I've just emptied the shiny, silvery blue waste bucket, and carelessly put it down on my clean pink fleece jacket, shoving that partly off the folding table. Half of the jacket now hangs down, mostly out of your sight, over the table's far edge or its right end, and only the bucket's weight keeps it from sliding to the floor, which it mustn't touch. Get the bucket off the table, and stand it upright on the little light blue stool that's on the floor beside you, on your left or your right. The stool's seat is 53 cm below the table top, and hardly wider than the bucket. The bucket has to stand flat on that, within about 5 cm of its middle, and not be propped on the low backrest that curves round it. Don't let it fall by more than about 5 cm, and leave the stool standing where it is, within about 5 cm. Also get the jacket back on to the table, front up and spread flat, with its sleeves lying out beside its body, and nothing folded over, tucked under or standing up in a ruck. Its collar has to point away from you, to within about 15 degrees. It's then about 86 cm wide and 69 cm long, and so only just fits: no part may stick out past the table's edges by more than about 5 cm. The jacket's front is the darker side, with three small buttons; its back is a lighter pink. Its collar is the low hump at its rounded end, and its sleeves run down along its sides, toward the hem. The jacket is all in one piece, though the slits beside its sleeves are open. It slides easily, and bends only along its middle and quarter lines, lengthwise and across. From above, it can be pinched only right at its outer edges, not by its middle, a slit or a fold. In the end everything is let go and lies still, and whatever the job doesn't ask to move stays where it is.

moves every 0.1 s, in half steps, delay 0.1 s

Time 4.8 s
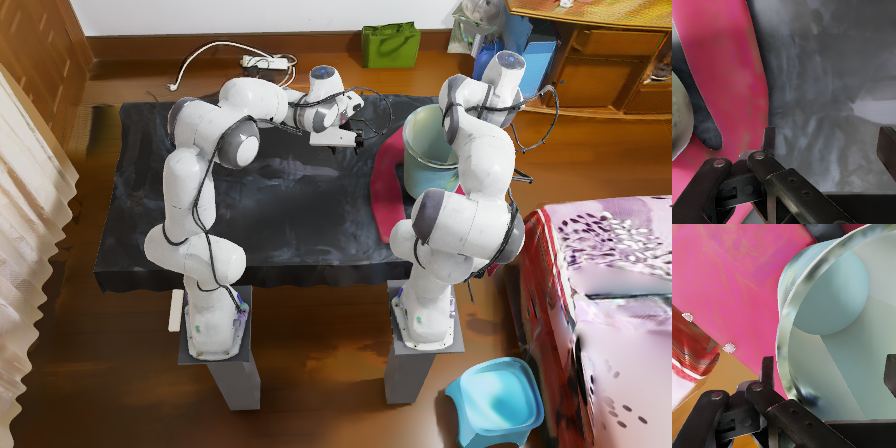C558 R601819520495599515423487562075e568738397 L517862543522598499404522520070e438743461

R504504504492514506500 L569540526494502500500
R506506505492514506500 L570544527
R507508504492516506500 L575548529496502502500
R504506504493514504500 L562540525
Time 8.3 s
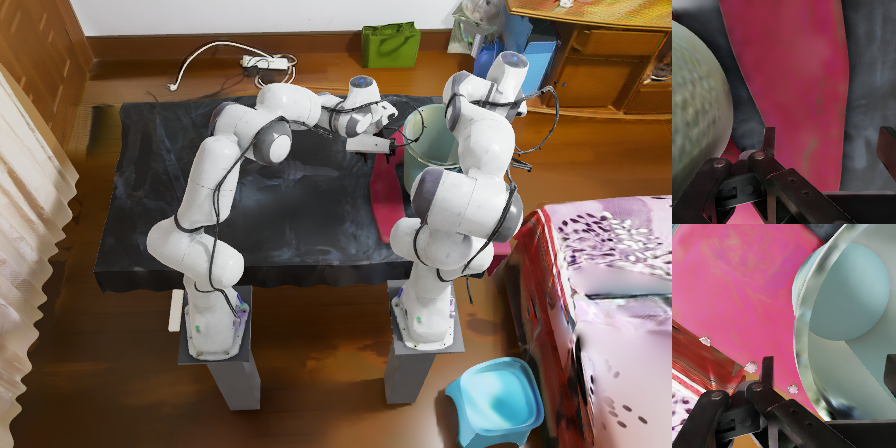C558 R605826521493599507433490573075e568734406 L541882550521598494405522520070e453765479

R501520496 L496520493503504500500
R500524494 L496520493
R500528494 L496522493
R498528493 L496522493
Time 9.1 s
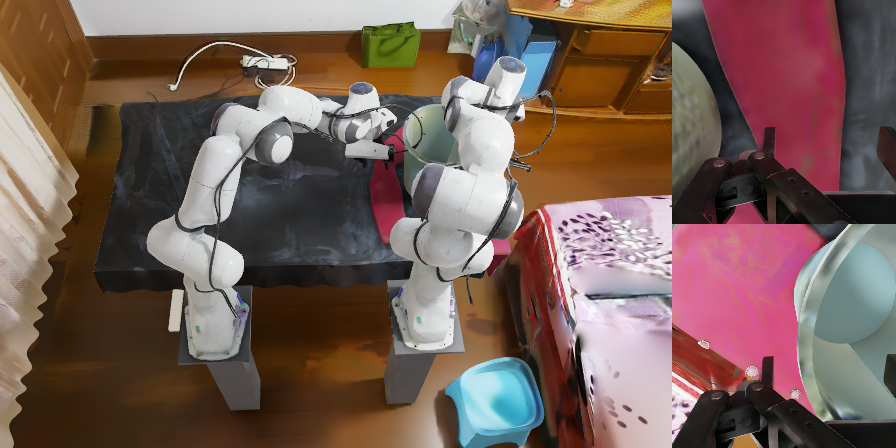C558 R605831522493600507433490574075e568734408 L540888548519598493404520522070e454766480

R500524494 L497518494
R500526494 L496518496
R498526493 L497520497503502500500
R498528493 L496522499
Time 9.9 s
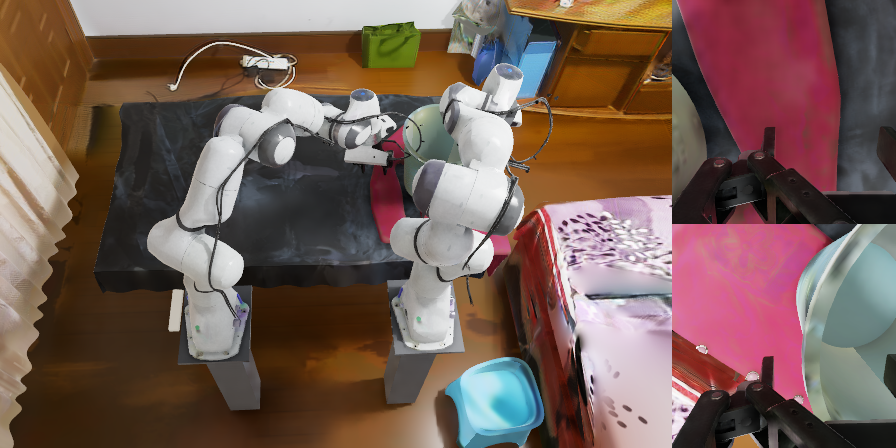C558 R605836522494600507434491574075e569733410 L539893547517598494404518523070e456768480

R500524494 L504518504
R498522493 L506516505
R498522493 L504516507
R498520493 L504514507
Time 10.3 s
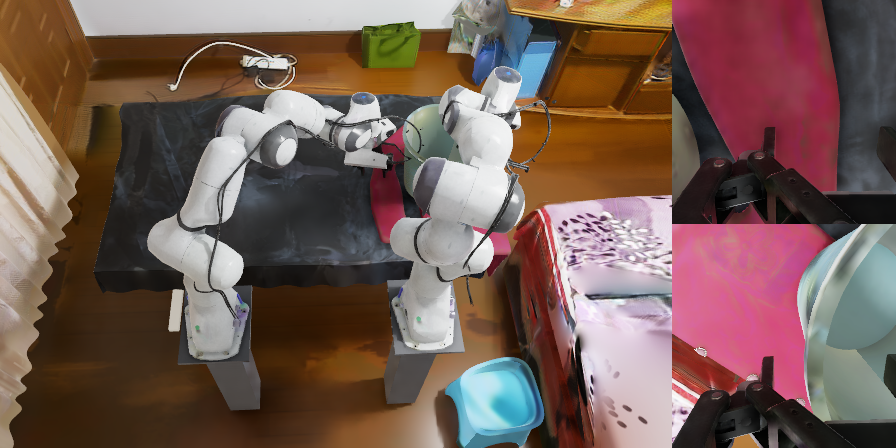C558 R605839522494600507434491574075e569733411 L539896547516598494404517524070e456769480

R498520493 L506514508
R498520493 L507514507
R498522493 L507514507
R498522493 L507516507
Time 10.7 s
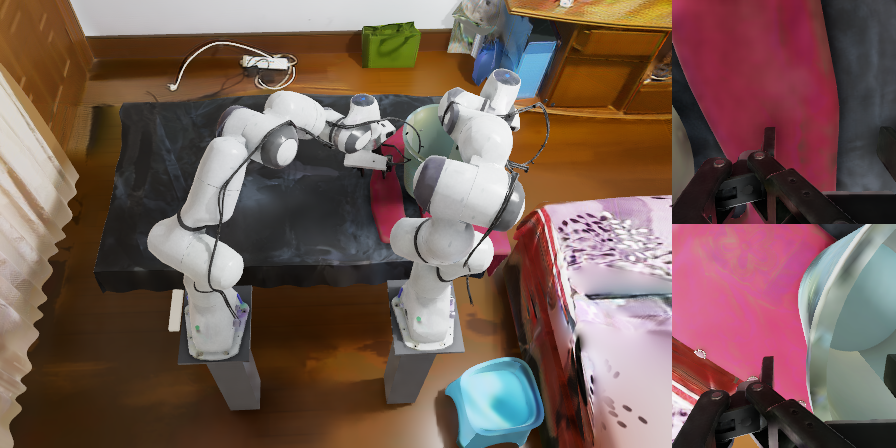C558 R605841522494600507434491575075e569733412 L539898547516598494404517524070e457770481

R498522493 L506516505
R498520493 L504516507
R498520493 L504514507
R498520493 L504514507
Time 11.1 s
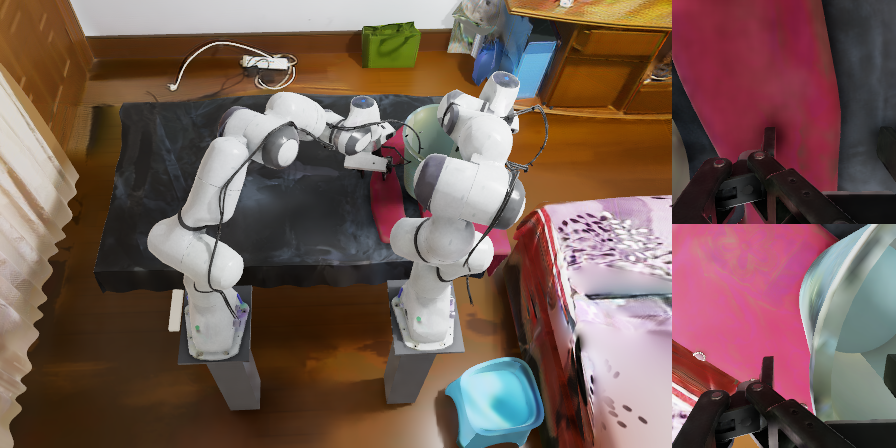C558 R605843522494600507434491575075e570733413 L539900547516598494404517524070e457772481

R498520493 L504516507
R498522493501494501500 L504518507
R498522493501494501500 L504520507
R498522493503494503500 L504524507
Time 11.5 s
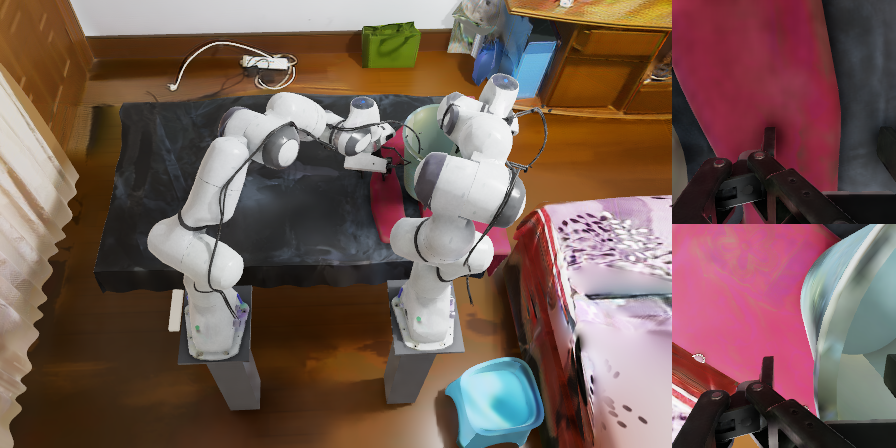C558 R605845522494600507434491575075e570733414 L539900547516598494404517524070e457772482

R498520493503494503500 L504528507
R497520494503494503500 L504530507
R500500500500500500500 L500500500500500500500
R500500500
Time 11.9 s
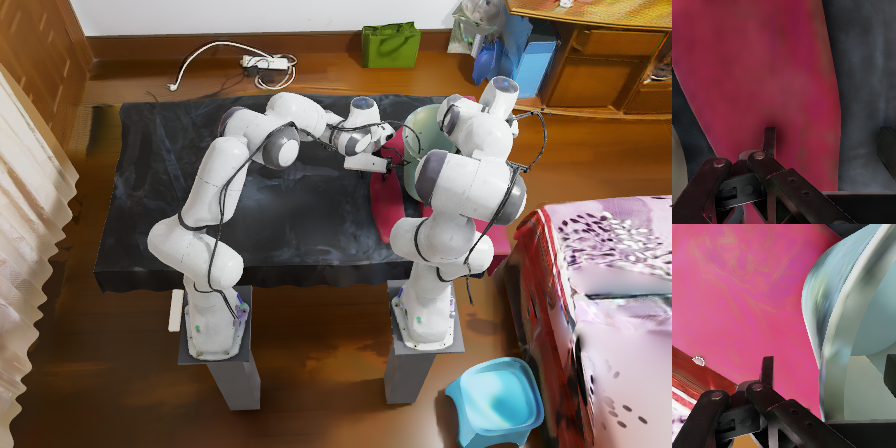C558 R605847522493600507435490575075e570732415 L539900547516598494404517524070e457772482

hold
hold
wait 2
L503496503501496499460
L507496507504492498460
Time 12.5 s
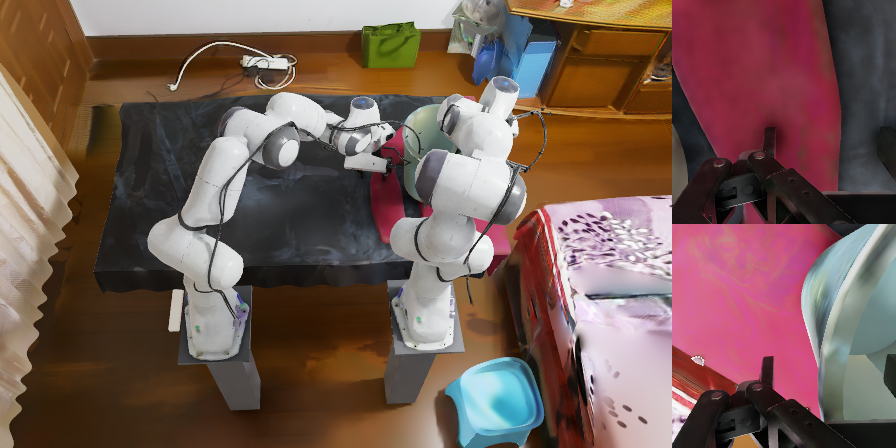C558 R605847522494600507435490576075e570732415 L539900547516598494404517524069e458772481

L507498507504494498460
L500504503503496500460
L492508503503496500463
L493508499501498499470
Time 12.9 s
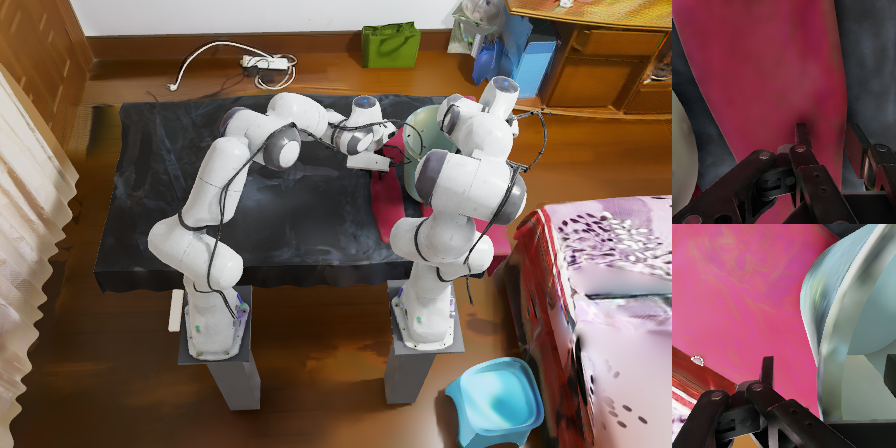C558 R605847522494600507435490576075e570732415 L540899548517599496404517522023e458772481

L497508494501498499482
L504508490501500499491
L504506490498500487491
L507510490495500476491
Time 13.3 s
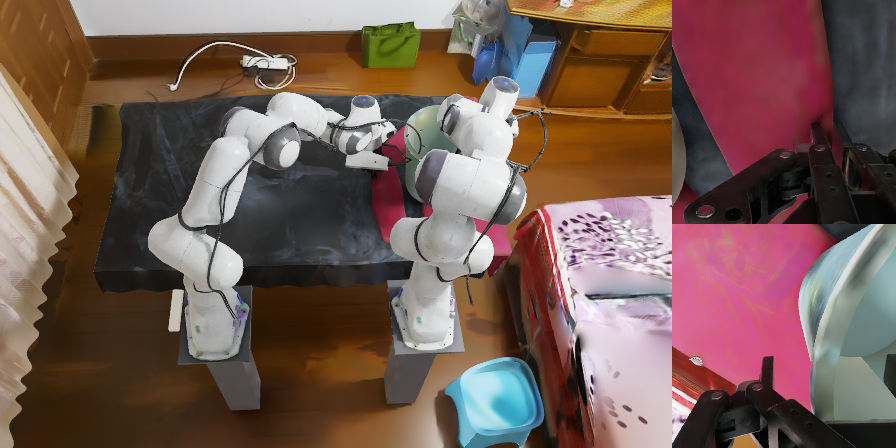C558 R605847522494600507435490576075e570732415 L540899549516599496404517521009e457772481

L507510490493500463491
L508510488490500455491
L508508488490500452491
L508510488489500454491
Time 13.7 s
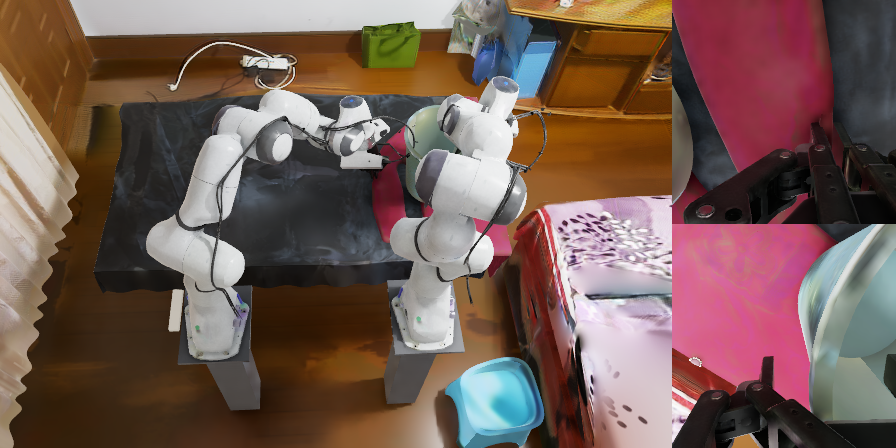C558 R605847522493600507435490575075e571732415 L540899549529595494407530520009e452772484

L511512488492500465491
L511514488494500478491
L511514488497500486491
L511514488498500490491
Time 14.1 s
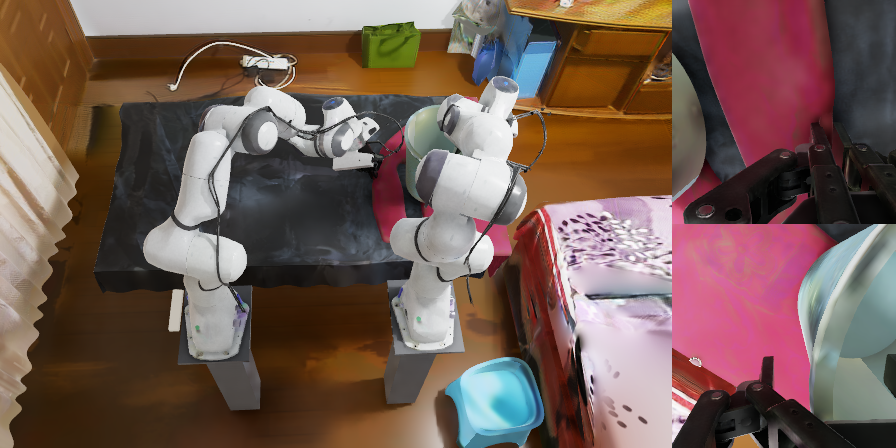C558 R605847522493600507435490575075e571732415 L540899549542590491412543519009e444773489

L511514488497500492491
L511514488497500492491
L500500500500500500491
hold
L500498500
L499496499
L499496499
L496494499
L494492497
L494490497
L493488496
L493488496
L493488496
L493490496
L493490496
L493490496
L493490496
L493490496
L493490496
L493490496
R497484497501498501460 L493490496
R496468493501494501460 L493490496
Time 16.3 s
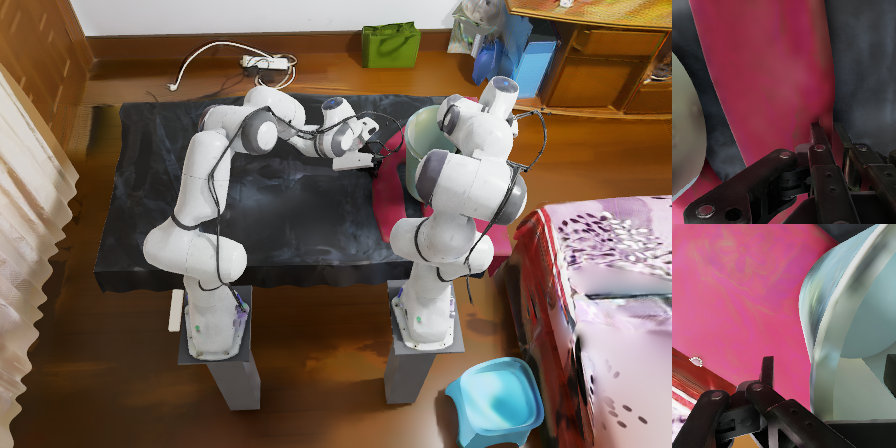C558 R605847522494600507435491575075e571732415 L540899549543590491412544519009e444773489

R496468493503494500460 L493490496
R497472497503494500460 L493490496
R499482501503496500460 L493490496
R500492503501496501465 L493490496
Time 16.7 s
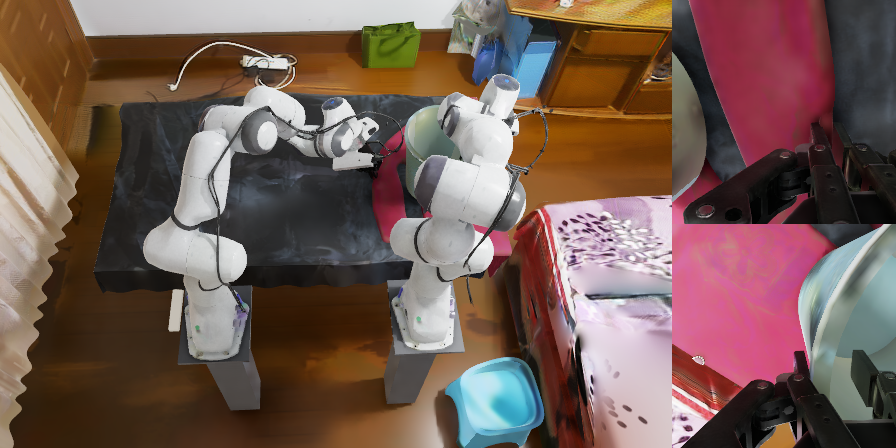C558 R605843520493600507434490575029e570733412 L540899549543590491412544519009e444773489

R500500503501496501476 L493490496
R500502503501496501491 L493490496
R500486503501496501495 L493490496
R499472504501496501495 L493490496
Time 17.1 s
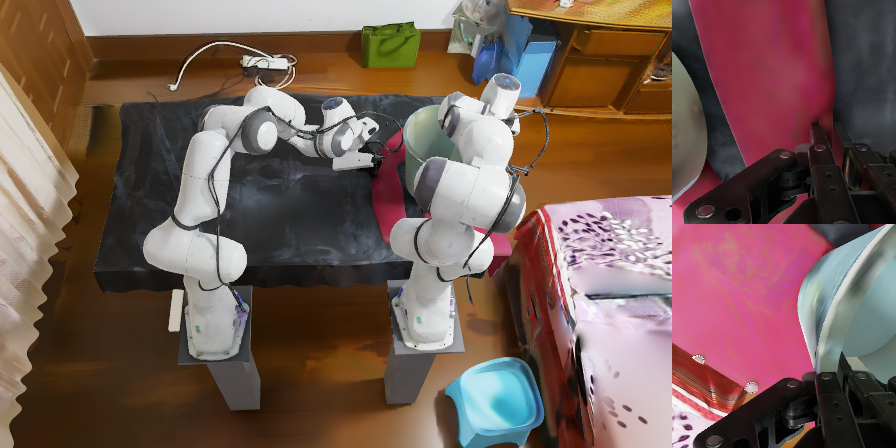C558 R605843520493599508434490575005e570733411 L540899549543590491412544519009e444773489

R502444504501496501495 L493490496
R503416503 L493490496
R520388499 L493490496
R535372497 L493490496
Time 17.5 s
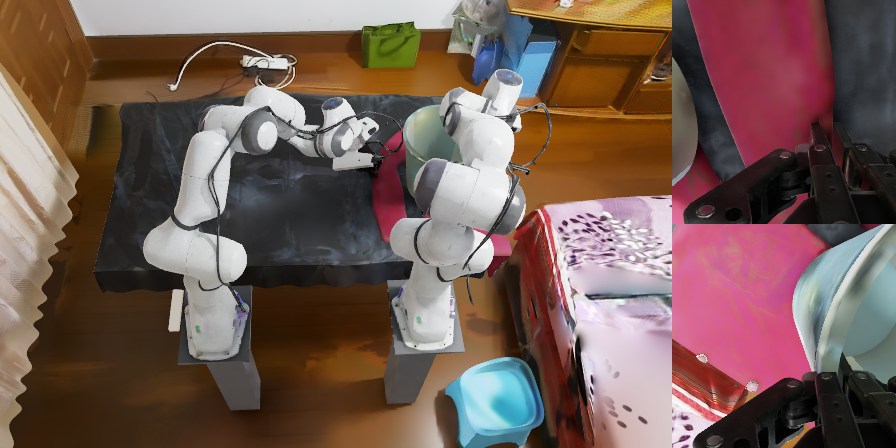C558 R605837519492600505433491574005e569734409 L540899549543590491412544519009e444773489

R548374496 L493490496
R555384494506500500495 L491490497
R551408495 L490492499
R542428499 L491494497
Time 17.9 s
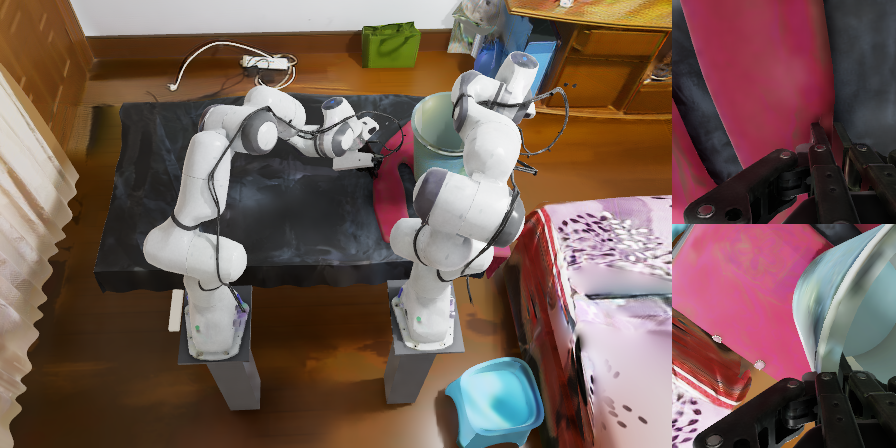C558 R611821517492599506433490574005e569735405 L540898549543590491412544519009e444772489

R530452503 L493498499
R519468506 L496502499
R512478508 L497504500
R510480510 L497504500
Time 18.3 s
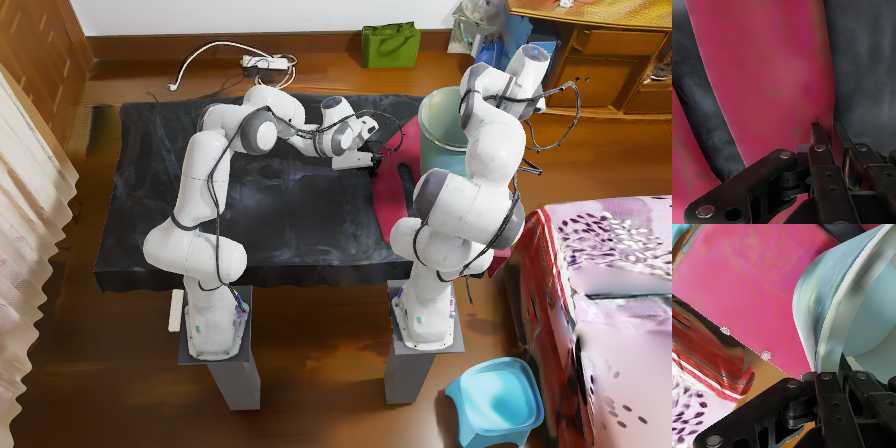C558 R613818517492599506433490574005e569735404 L539897548543590491412543519009e444771488

R510480510
R509482508
R506486505
R502494504
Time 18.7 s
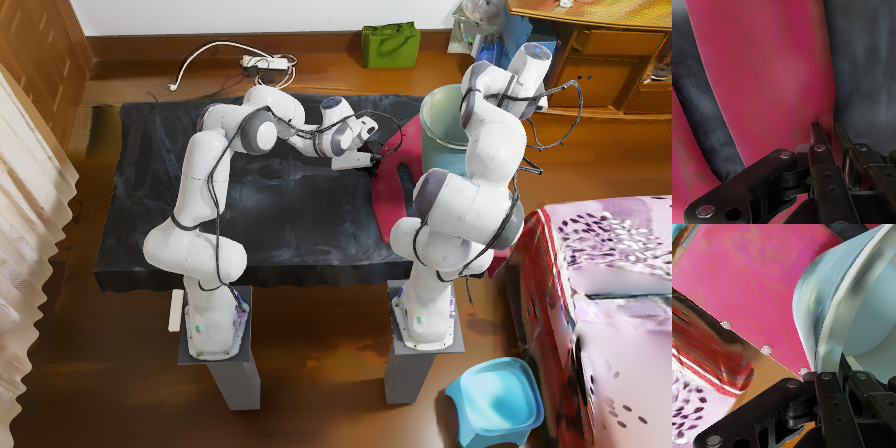C558 R614816517493599507433489573005e568735404 L539897548542590491412543519009e444771488

R497500503
R496502504
R494504503
R497504503
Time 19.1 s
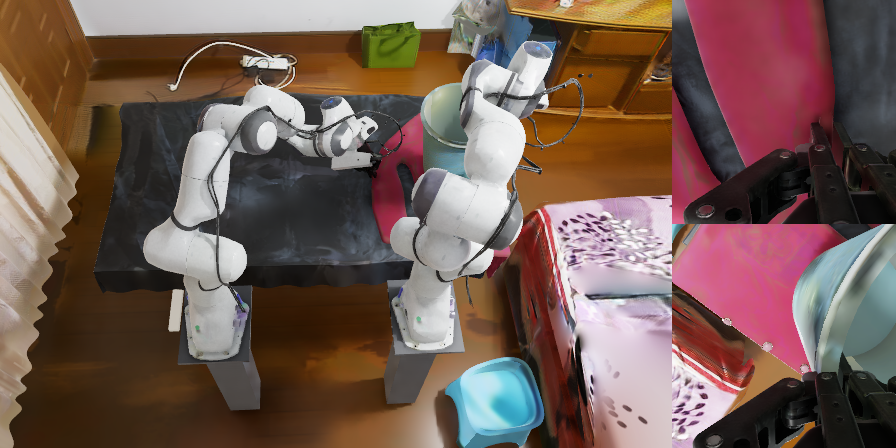C558 R615815517493599507433490573005e568735404 L539897548542590491412543519009e444771488

R497504503
R497504503
R501504501e499500501
R515506495500504500495e496498504
R535508486500506500495e490498507
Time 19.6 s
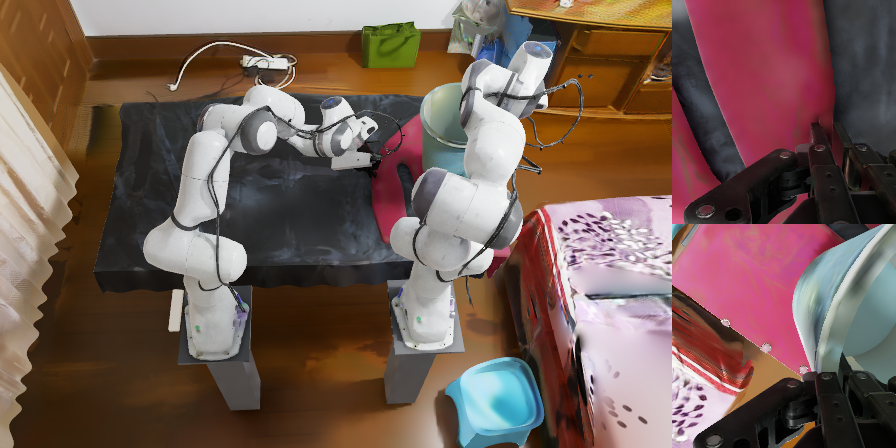C558 R614815517493599508433489574005e568735404 L539897548542590491412543519009e444771488

R557512474501508499495e483498509
R577516462501512499495e478496515
R595520449501516499495e472496521
R607524436500518497495e470496526
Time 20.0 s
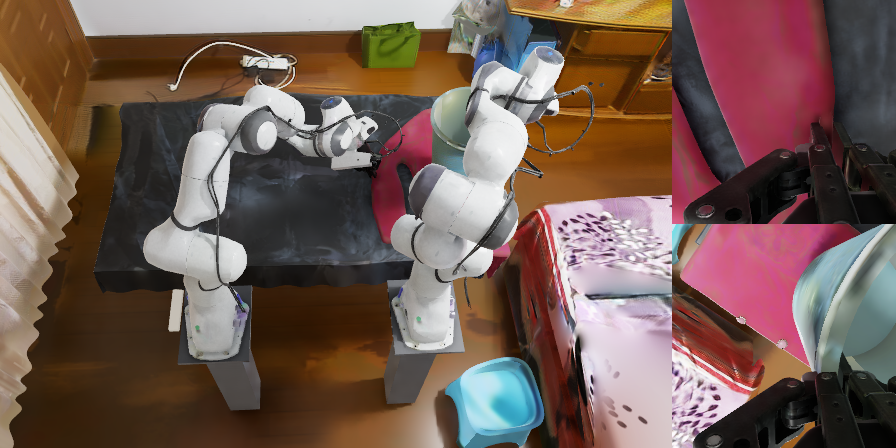C558 R623816513493599507437490577005e566735406 L539897548542590491412543519009e444771488

R618530421500522497495e468494531
R626534404501524496495e470494535
R628536387503526497495e472494539
R627538370503528497495e473494543
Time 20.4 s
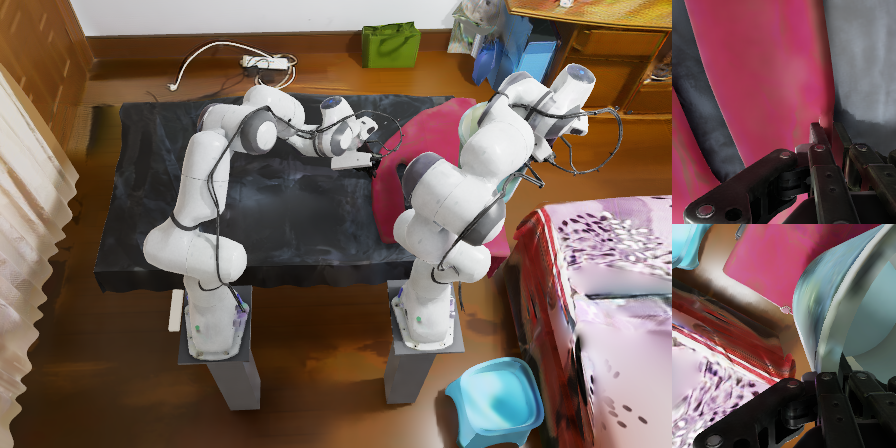C558 R641819499494600507446491583005e561734410 L538897548542590491412543519009e444771488

R621540350500528497495e478494547
R613542335500530497495e483494550 L504500501
R602542321500530497495e489494550 L504500501
R587544307500532497495e495494550 L504500501
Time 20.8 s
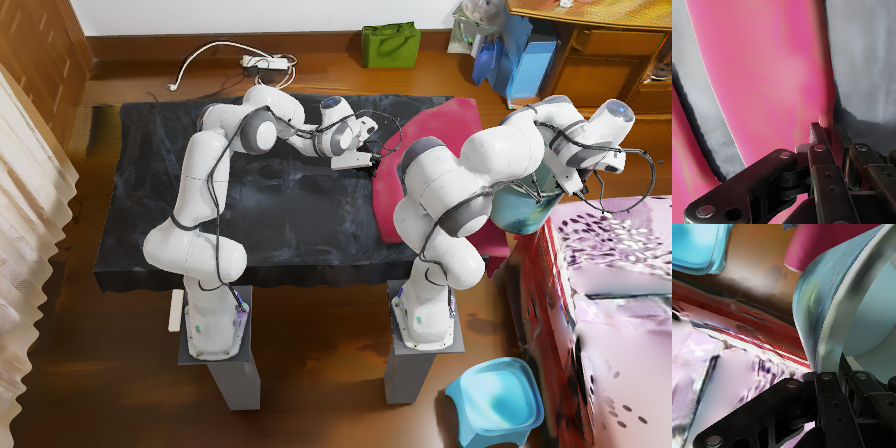C558 R662825471496600508461491592005e558733418 L538897548542590491412543519009e444771488

R570544300500532497495e500494550 L504500501
R550544292501532499495e506496547 L504500501
R531544291501532499495e510496542 L504500501
R511544292501532499495e514496538 L504500501
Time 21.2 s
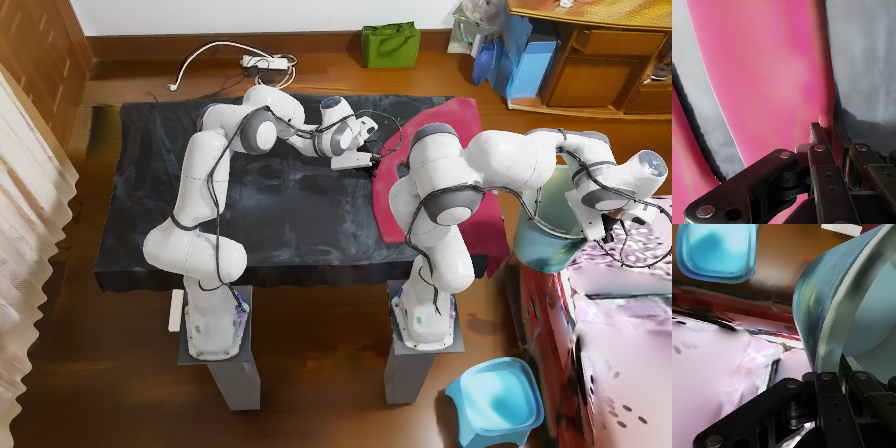C558 R672831438497600509477491597005e558732425 L538897548542590491412543519009e444771488

R495544298500530497495e518496533
R478542307499530499495e519496529
R464542319499528499495e521498525
R451538333501526499495e522498520
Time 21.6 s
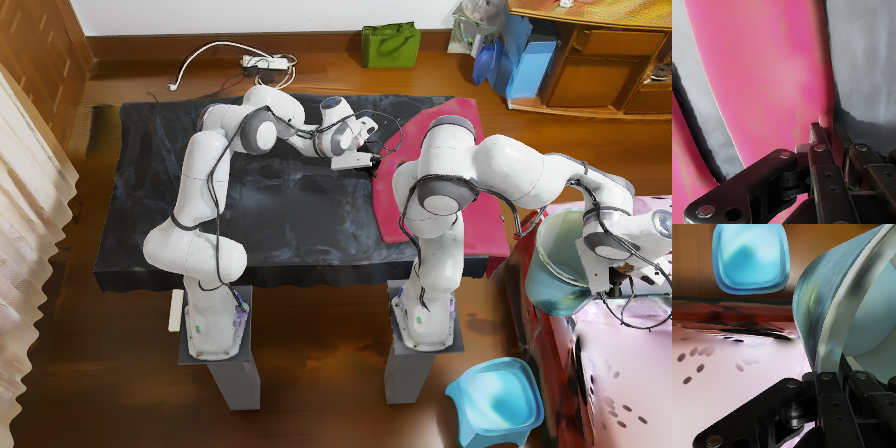C558 R670836409498600509492491599005e561732429 L539898548543590491412544519009e444771488

R444536349501524499495e520498516
R440534368501522499495e519498512
R442530386500520497495e516498509
R445528407499516499495e513500507
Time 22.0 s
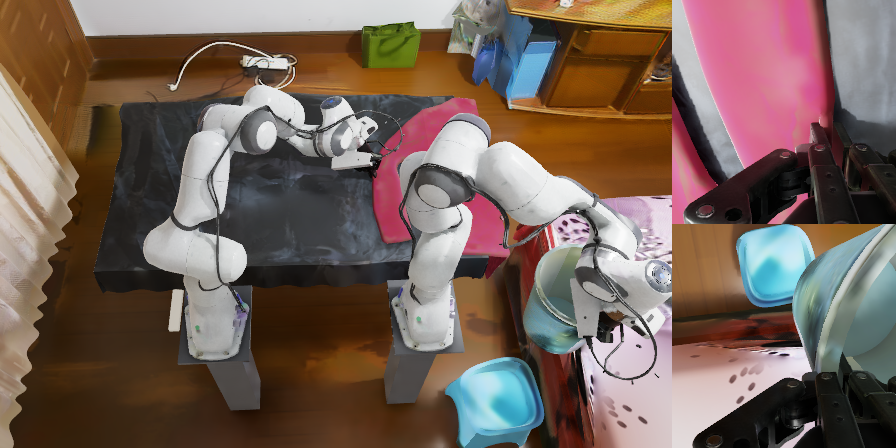C558 R662840384500599511505489599005e564731432 L539897548543590491412544519009e444771488

R452524428499512499495e510500504
R462520450499510499495e507500504
R475516471499506499495e503500503
R487512491e500500503
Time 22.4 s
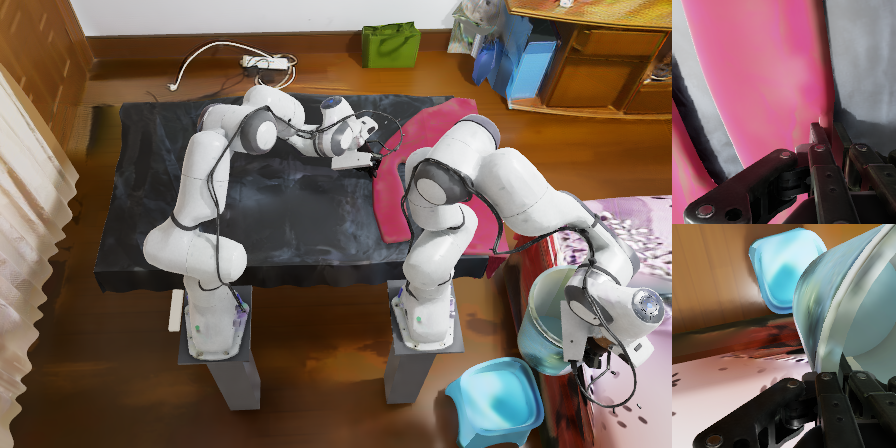C558 R654843371501599511512489599005e566731432 L539897548543590491412544519009e444771488

R496508502
R499508507
R499506507
R497506506
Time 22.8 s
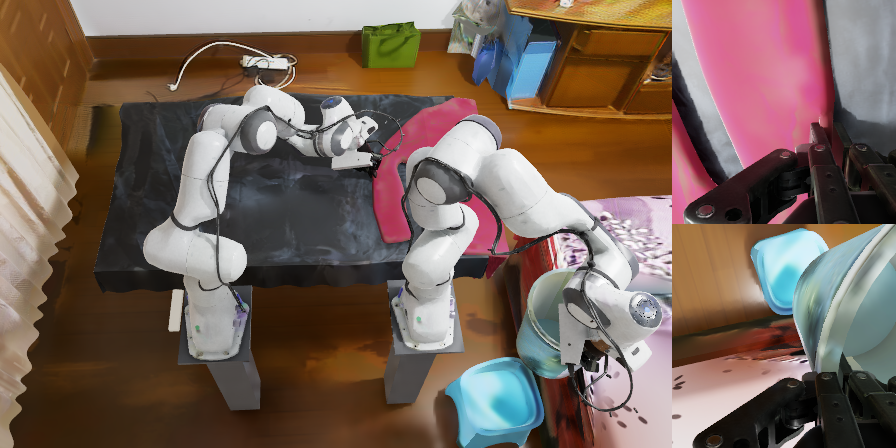C558 R654843370501599511513489599005e567731432 L539897548543590491412544519009e444771488

R499506504
R496506504
R497504503
R497500503
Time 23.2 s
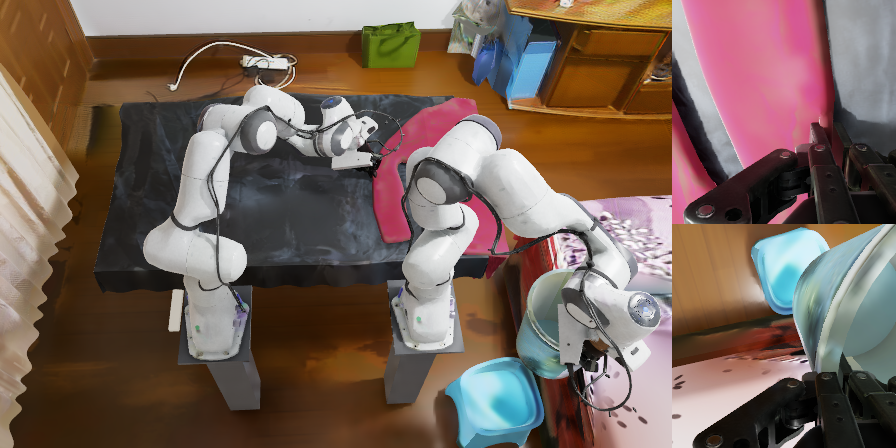C558 R653844370501599510513490599005e567731432 L539897548543590491412544519009e444771488

R500498503
R500496503
R500496503
R500496503
R499496501
R499496501
R499496501
R499496501
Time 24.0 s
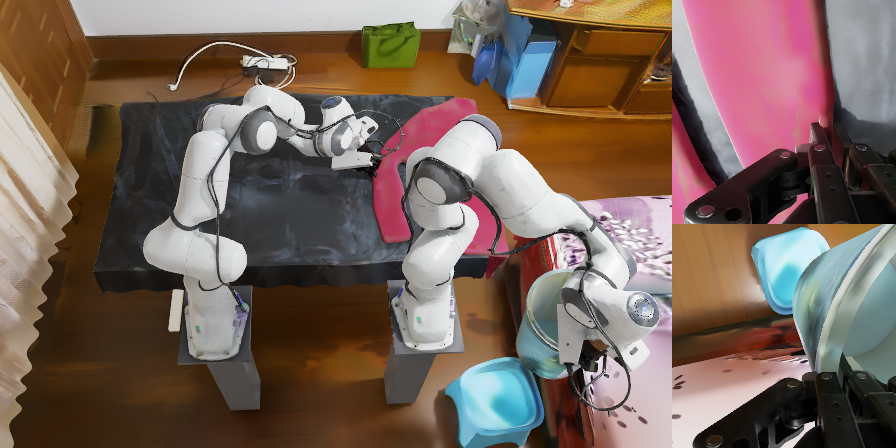C558 R653844370501599510513490599005e567731432 L539897548543590491412544519009e444771488

hold
hold
hold
hold
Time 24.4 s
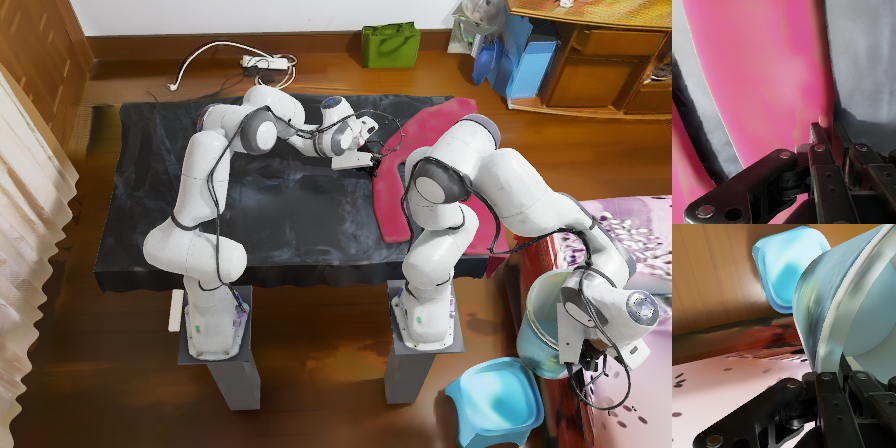C558 R653844370502600510513490599005e566731432 L539897548543590491412544519009e444771488

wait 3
R500518500
R500538500
R500566500
R503590497
R505596494
R507604493
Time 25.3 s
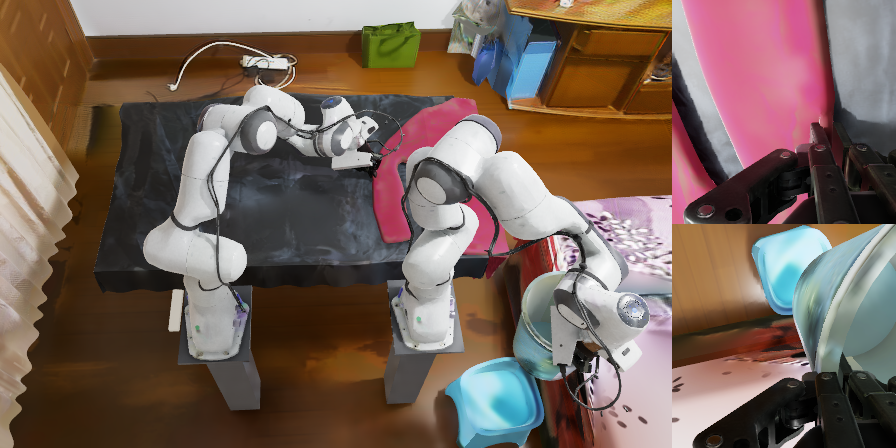C558 R652851371502600509513490599005e568731431 L539897548543590491412544519009e444771488

R511608491
R511612491
R511584491
R510586493
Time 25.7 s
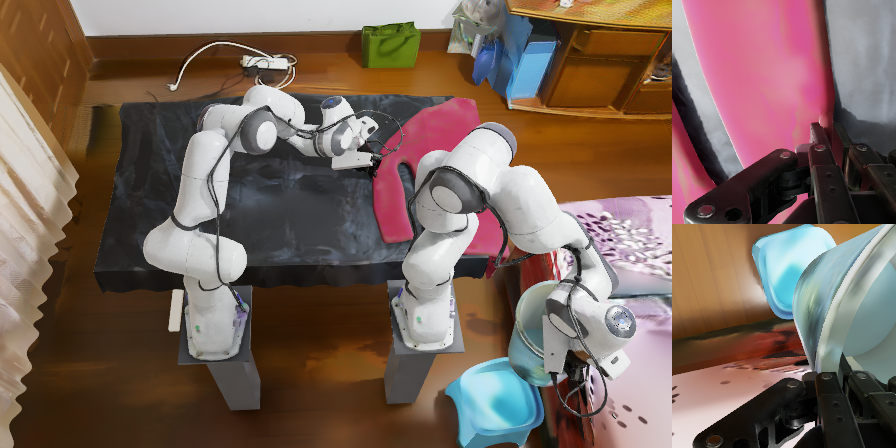C558 R652864371502600509513490599005e575731426 L539897548543590491412544519009e444771488

R510588493
R507600493
R505582494
R504590496
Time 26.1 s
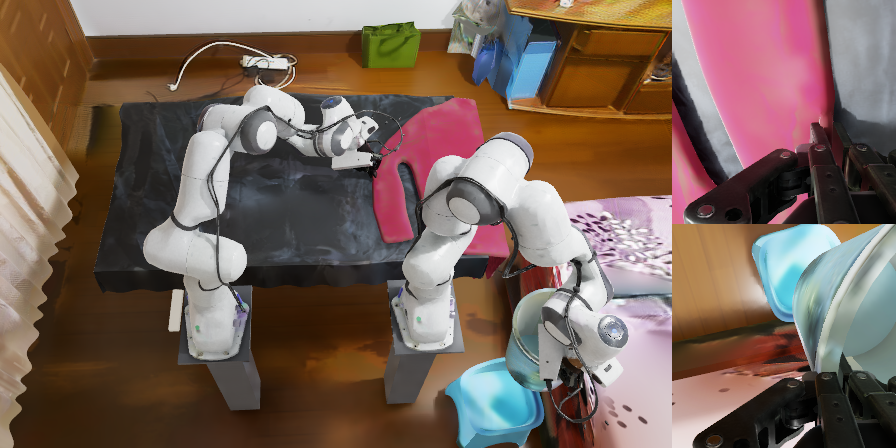C558 R652875370502600510513490599005e583732420 L539897548543590491412544519009e444771488

R504594496
R504604496
R503584497
R504592498
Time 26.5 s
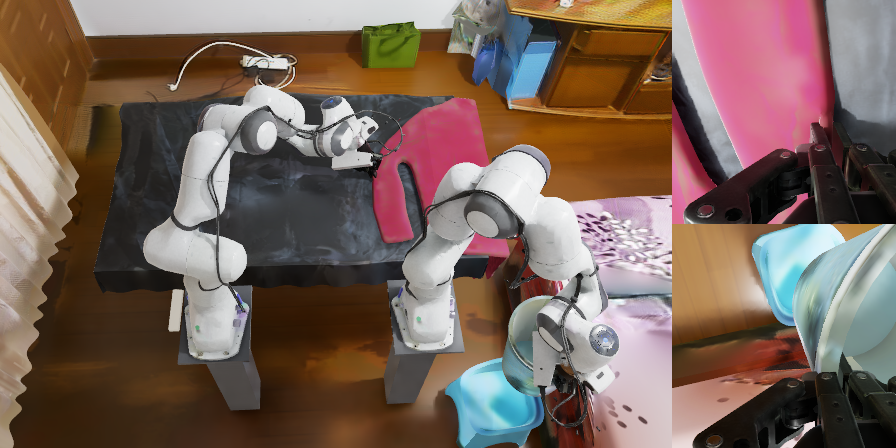C558 R652888370503600510514490599005e592736413 L539897548543590491412544519009e444771488

R507596498503498503495
R510604498
R511586497
R510594495
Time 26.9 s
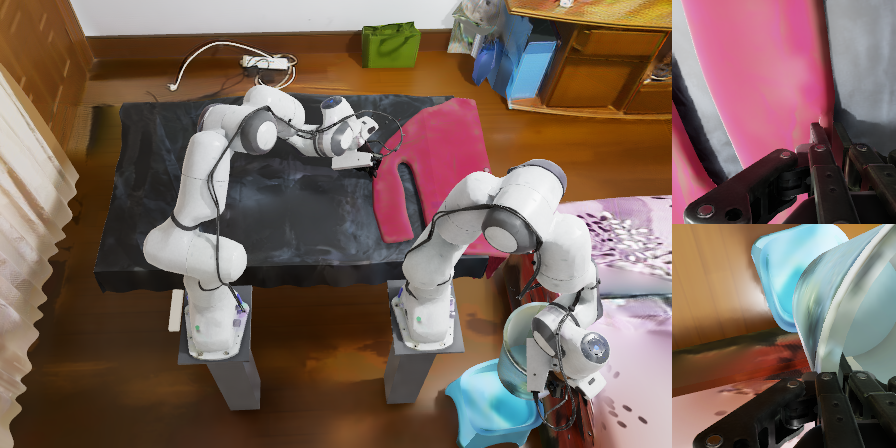C558 R652898370502599510514490599005e601740407 L539897548543590491412544519009e444771488

R507600496
R505610494
R504590496
R503596497
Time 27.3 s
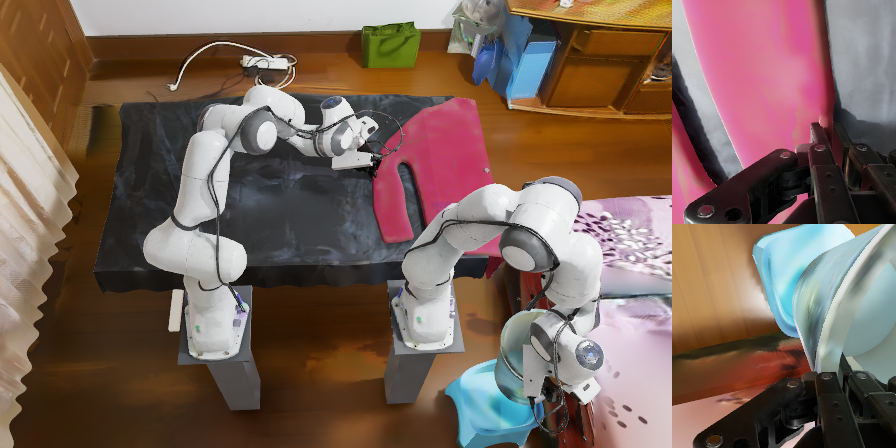C558 R652910369502600509513490599005e609747400 L539897548543590491412544519009e444771488

R504600498
R504610501
R504590504
R503596506
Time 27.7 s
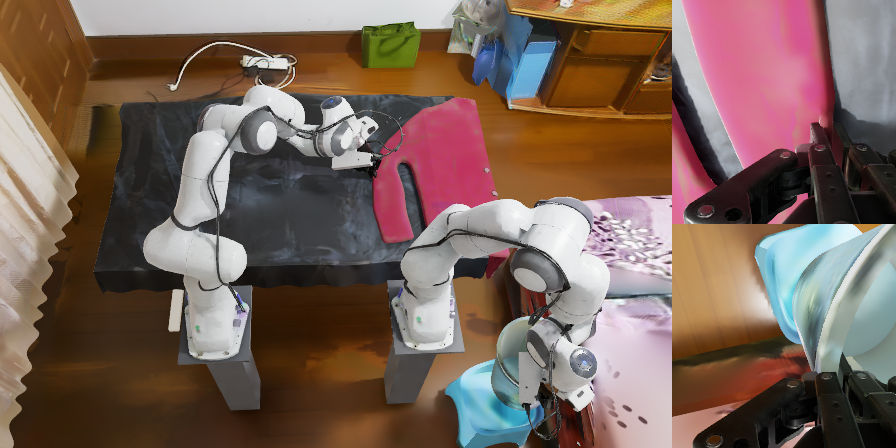C558 R652921368501600509513491599005e616755393 L539897548543590491412544519009e444771488

R503602506
R503610506
R503592508
R500598511
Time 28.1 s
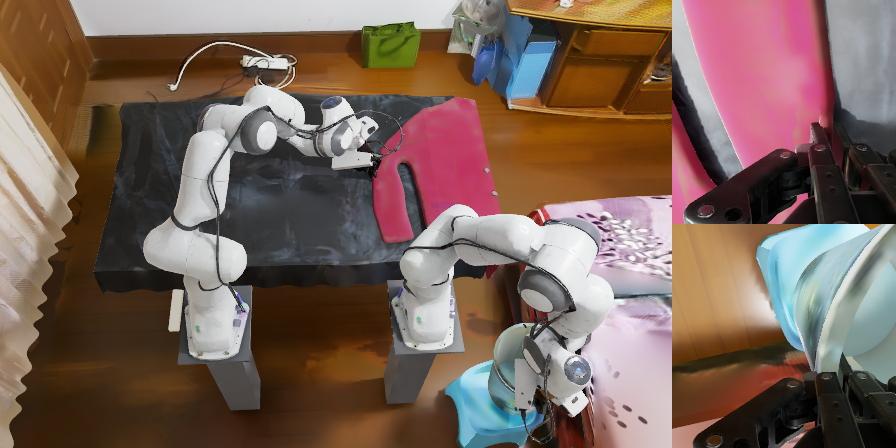C558 R652930367501600509513491599005e620763388 L539897548543590491412544519009e444771488

R502604513
R502612513
R500592514
R499598516
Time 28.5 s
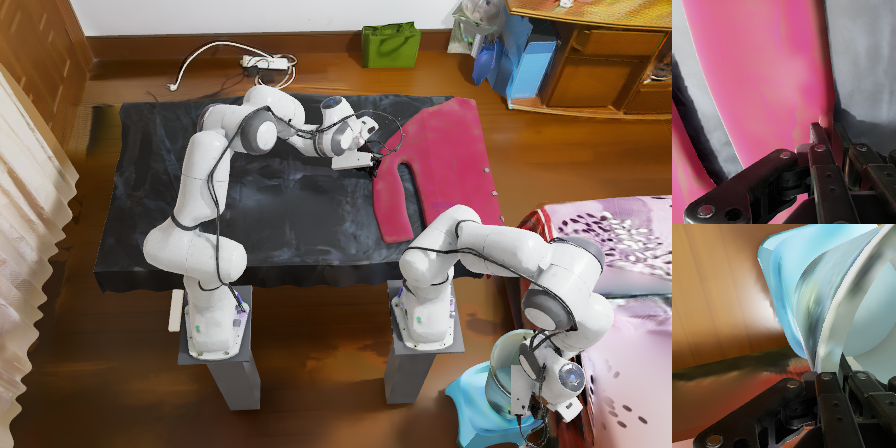C558 R652943367501600509514491599005e625775382 L539897548543590491412544519009e444771488

R501604517
R501610517
R501592520
R499590521506498500495
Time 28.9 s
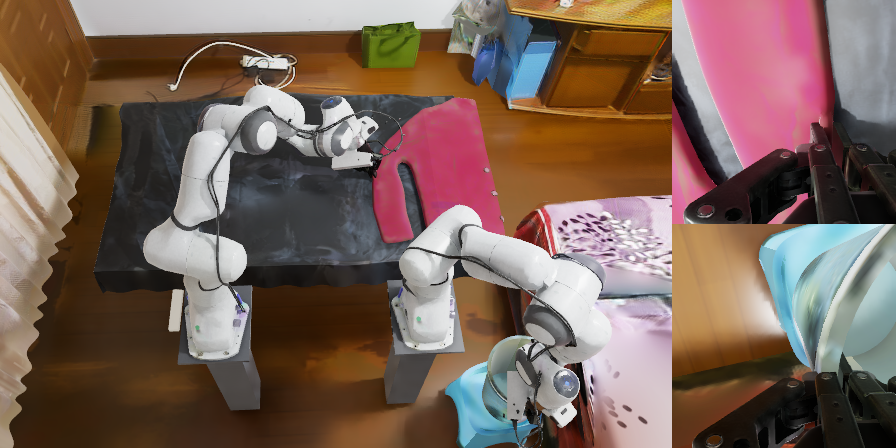C558 R652953366501600509514491599005e627784378 L539897548543590491412544519009e444771488

R498584523506496500495
R499578521504496498495
R496572521504496498495
R495564523
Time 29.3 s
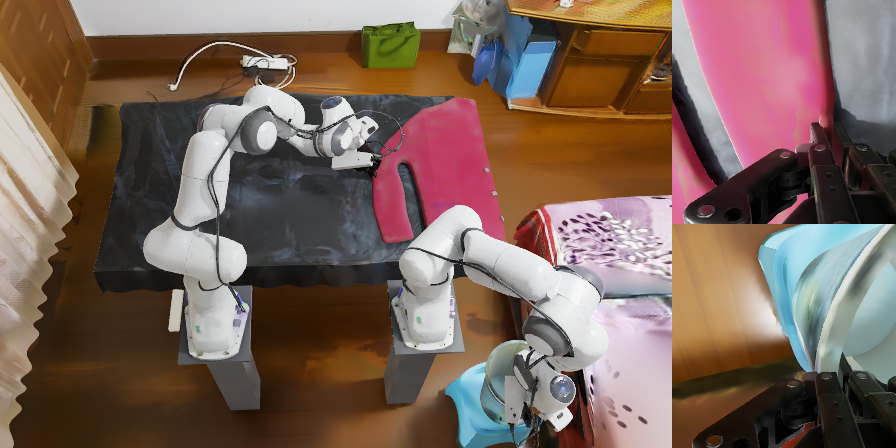C558 R653962366500600509514491599005e629793376 L539897548543590491412544519009e444771488

R494552524504496498495
R492546523504496498495
R492542523504496498495
R492542523504496498495
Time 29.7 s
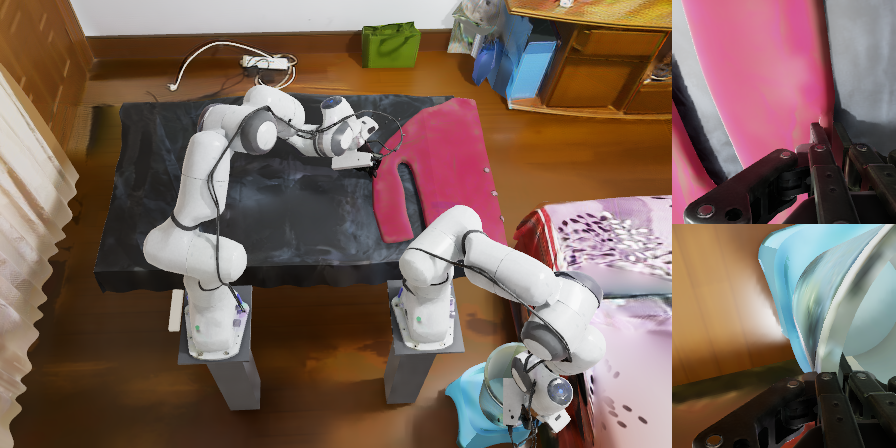C558 R653967366500600509514491599005e630798375 L539897548543590491412544519009e444771488

R492542523
R491544522
R491542522
R491536522
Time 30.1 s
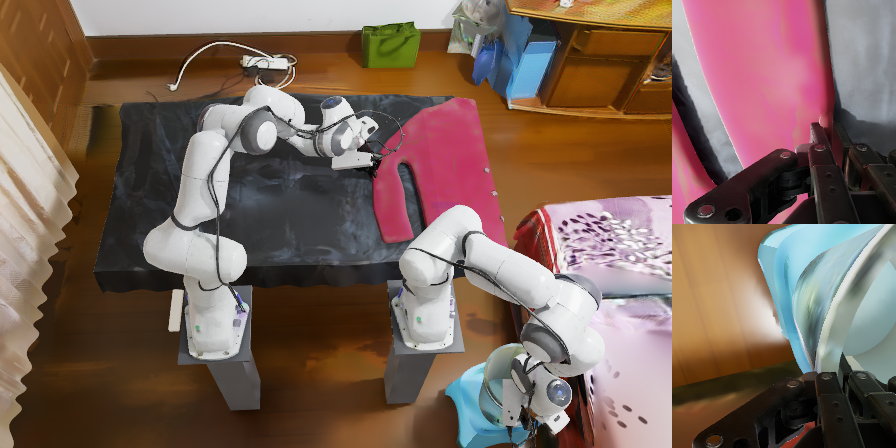C558 R653969366500600509514491599005e631800375 L539897548543590491412544519009e444771488

R489532523
R488526522
R488524522
R488522522
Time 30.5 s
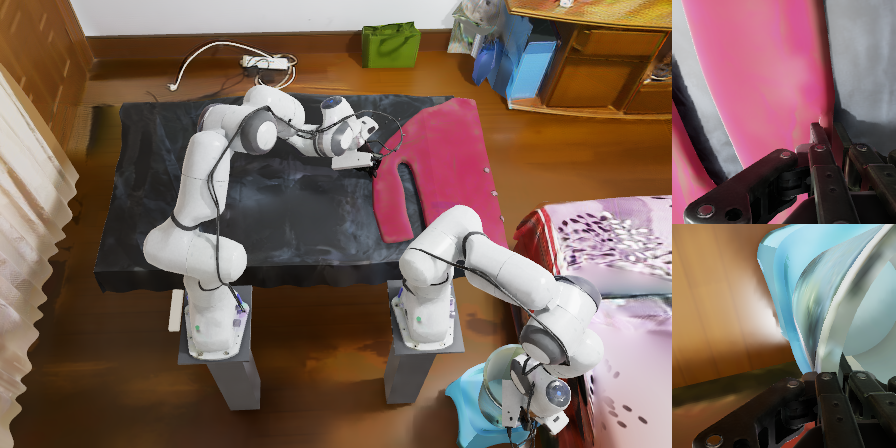C558 R653971366500600509514491599005e631802375 L539897548543590491412544519009e444771488

R488522522
R489520520
R494516519
R499508513
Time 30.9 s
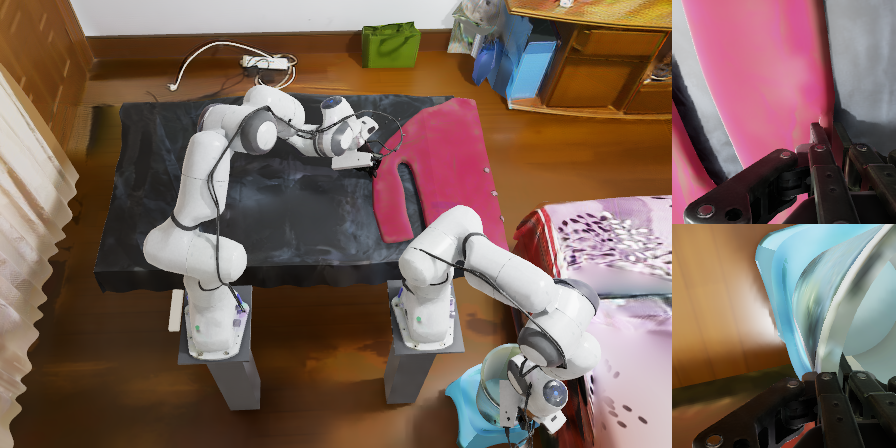C558 R652973368501599510512490599005e630804374 L539897548543590491412544519009e444771488

R503502506
R504496501
R503494500
R500494500
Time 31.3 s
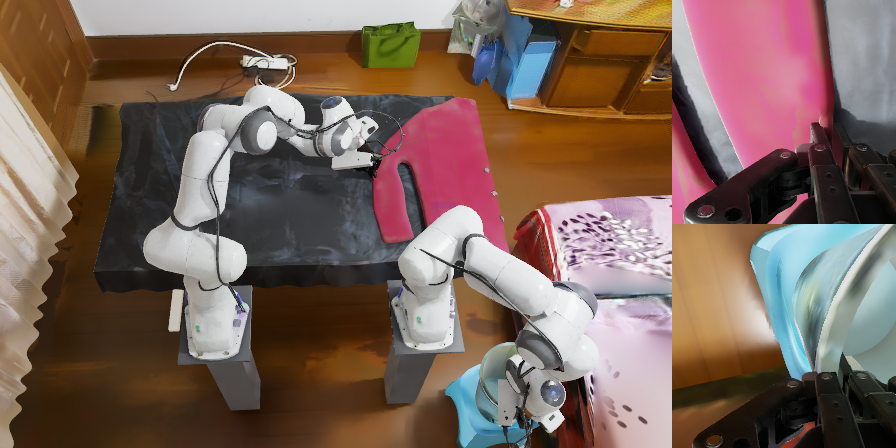C558 R652974369501599511512489599005e629805373 L539897548543590491412544519009e444771488

R499494501
R497494500
R497500500
R497506500
R497512500
R497518500
R497520500
R497524500
R497528500
